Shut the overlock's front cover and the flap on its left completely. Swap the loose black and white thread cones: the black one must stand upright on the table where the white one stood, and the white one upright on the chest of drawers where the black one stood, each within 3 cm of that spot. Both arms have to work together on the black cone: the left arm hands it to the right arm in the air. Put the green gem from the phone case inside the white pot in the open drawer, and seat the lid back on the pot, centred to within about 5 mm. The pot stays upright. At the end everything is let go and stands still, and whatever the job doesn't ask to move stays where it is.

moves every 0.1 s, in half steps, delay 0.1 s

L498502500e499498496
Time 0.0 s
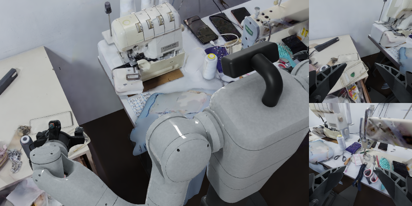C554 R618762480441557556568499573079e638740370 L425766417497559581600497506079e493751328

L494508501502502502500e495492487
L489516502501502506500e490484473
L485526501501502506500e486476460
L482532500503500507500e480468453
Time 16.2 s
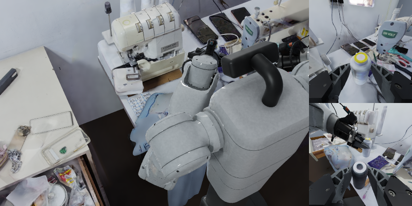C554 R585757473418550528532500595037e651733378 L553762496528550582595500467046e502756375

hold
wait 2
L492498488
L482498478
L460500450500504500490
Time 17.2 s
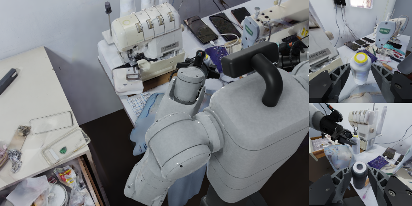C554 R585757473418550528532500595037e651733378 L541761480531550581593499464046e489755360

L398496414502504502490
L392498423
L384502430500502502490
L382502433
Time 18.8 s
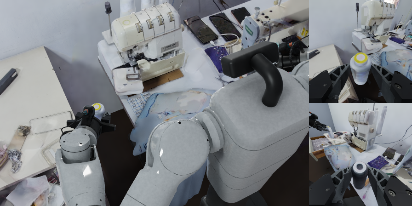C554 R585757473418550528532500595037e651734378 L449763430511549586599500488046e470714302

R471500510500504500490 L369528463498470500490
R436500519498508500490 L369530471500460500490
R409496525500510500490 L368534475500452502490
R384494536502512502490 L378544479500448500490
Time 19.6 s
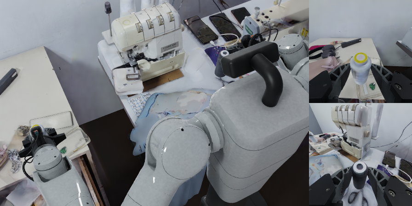C554 R557759488426551544551499586037e641746392 L396778419457550575587501549046e471724308

R458556540502508502490 L441564499500474498490
R484560517 L471558500500488500490
R491548504 L492550500
R496532499 L500536502
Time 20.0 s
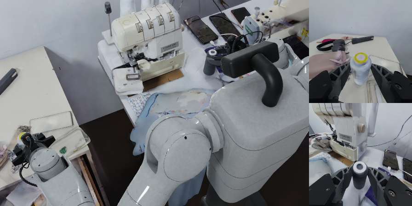C554 R550767495428551548556500583037e633751397 L386788419446550568578500563046e470731316

R497526497 L500528500
R496512499 L500512500
R498504500 L500506500
hold
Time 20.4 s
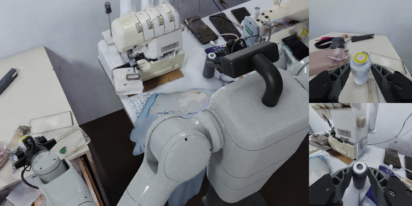C554 R550772496428550548556500583037e633751396 L386793419446550568578500562046e470733318

hold
hold
hold
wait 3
R498500500500500500522 L500500500500500500522
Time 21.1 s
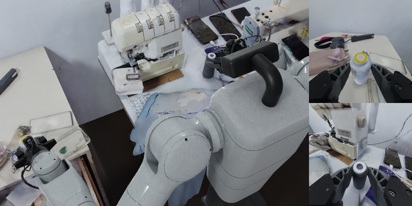C554 R550772496428550548556500583037e632751396 L386793419446550568578500562046e470733318

R498500500500500500522 L500500500500500500522
R500500500500500500519 L500500500500500500519
hold
hold
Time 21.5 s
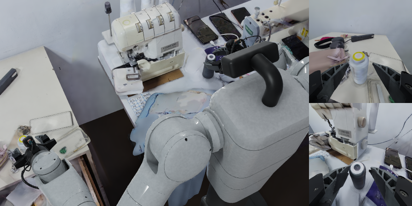C554 R550772495428550548556500583057e632751395 L386793419446550568578500562066e470733318

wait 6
R510496492 L508492490
R522492484 L516482481
R548480468 L529462461
R567474455 L540448447
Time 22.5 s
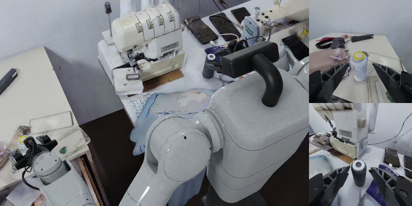C554 R553771493428550548556500583057e634750393 L388790417446550568578500562066e471731314

R540480447502496502490 L535458454
R503488441501492504490 L523470468
R450498432504484509473 L512484484
R414502428508480512479 L504494493
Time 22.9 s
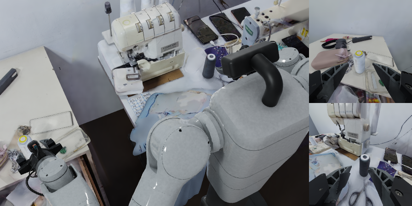C554 R557767483425547546552500585044e638746383 L394783409446550568578500562066e477727306

R385508444502484511476
R372504468500490508486
R367500497501494504486
R366502514500498502493
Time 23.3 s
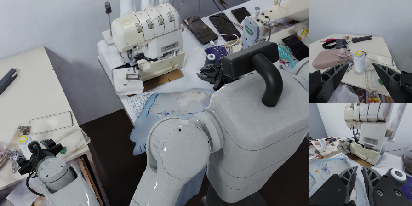C554 R535768474418541541544499590014e632749384 L394783409446550568578500562066e477727305

R379498520500498502494
R388496516
R423500516498500500494
R447500509
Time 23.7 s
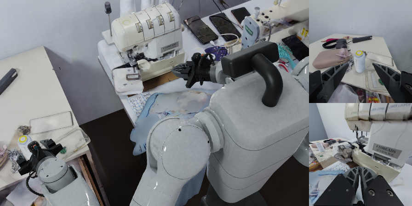C554 R513768478418540540544500590001e618756394 L394783409446550568578500562066e478727305

R477502503
R492502498
hold
R500504500
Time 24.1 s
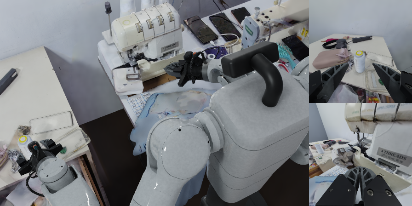C554 R508768479418540540544500590000e613757397 L394783409446550568578500562066e478727305

R500504500
hold
hold
hold
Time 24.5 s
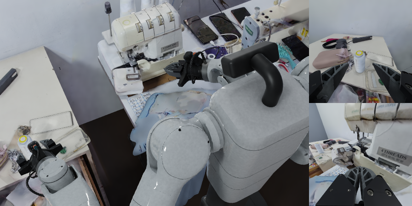C554 R508768479418541540544500590000e613757397 L394783409446550568578500562066e478727305

R486506507
R473512512
R463512520
R458510525
R467502530
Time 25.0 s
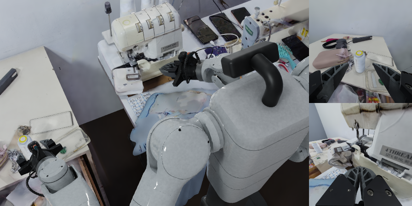C554 R503771482418542540544501590000e609758400 L394783409446550568578500562066e478727305

R477498528
R487494522
R491494514
R494494511
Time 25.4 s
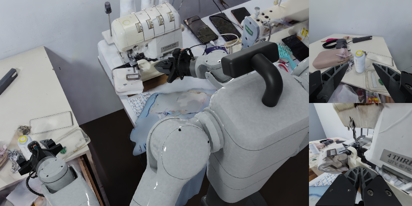C554 R499772486418542540544501590000e605758404 L394783409446550568578500562066e478727305

R494494511
R496494509
R497494505
R499496504
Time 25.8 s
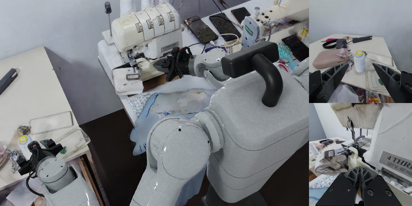C554 R498772487418542539544501590000e604758405 L394783409446550568578500562066e478727305

R499496504
R499494504
R502496502
R502496502
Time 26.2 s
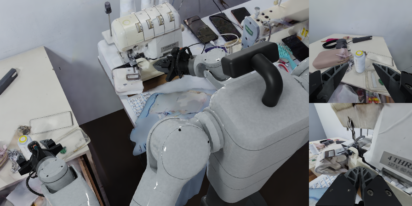C554 R498772487418542539543501590000e604758405 L394783409446550568578500562066e478727305

R502496502
R502498502
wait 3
R499498504
R499498506
R499498506
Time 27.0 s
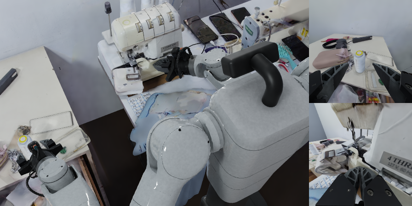C554 R498772487418541539543501590000e604758405 L394783409446550568578500562066e478727305

R499498504
R499498504
R499498504
R499498504
R499498504
R499498504
R499498504
R499498504
R499498504
R499498504
R499498504
R499498504
R504498493
R508498481
R518500447
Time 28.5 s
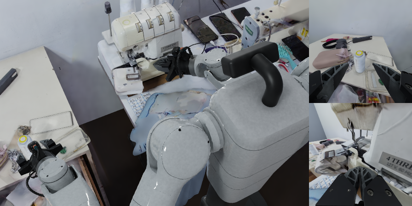C554 R499771487418541540544500590000e605758404 L394783409446550568578500562066e478727305

R524506417
R517512387
R506514372
R458514382496494499500
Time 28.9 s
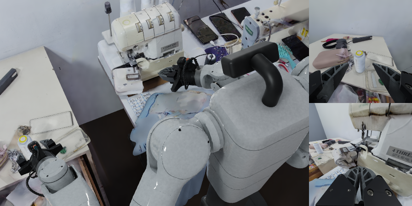C554 R503770473419540542545499589000e609758393 L394783409446550568578500562066e478727305

R417512402496494501500
R401510427498494502500
R440506458498494502500e467502499 Le500500500
R477502483e497502514 Le500500500
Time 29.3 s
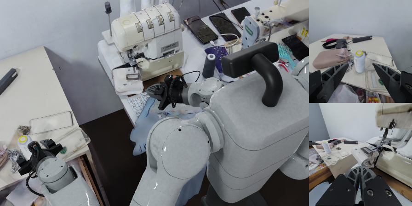C554 R491772458418541540544499590000e606757385 L394783409446550568578500562066e478727305

R464506480
R464508476e485504513 Le500500500
R465504474
R485506486e499502514 Le500500500
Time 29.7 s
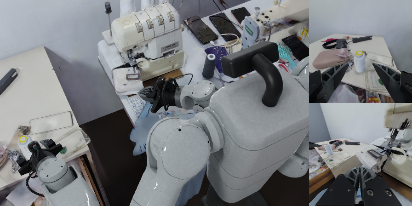C554 R485772455417540539543500590000e603757386 L394783409446550568578500562066e478727305

R480510481
R485510484
R491508486
R498506491
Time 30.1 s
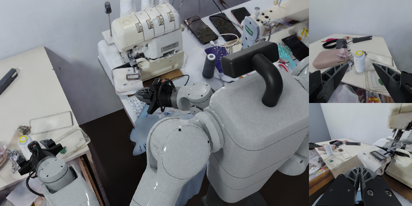C554 R482772454417539540543500590000e602758388 L394783409446550568578500562066e478727305

R498506491
R498506489
R498506489
R500506492
R499504496
R499502496
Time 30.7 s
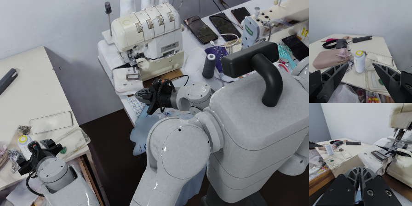C554 R481772453417540539542500591000e602758388 L394783409446550568578500562066e478727305

R500502498
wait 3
R497502514
R496504528
R502504539
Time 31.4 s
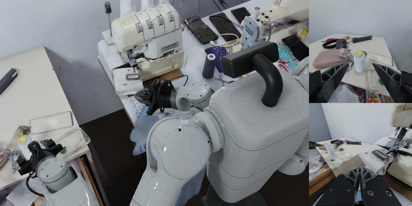C554 R481773454417541538542500591000e601758389 L394783409446550568578500562066e478727305

R507500541
R515498536
R519498533
R519498533
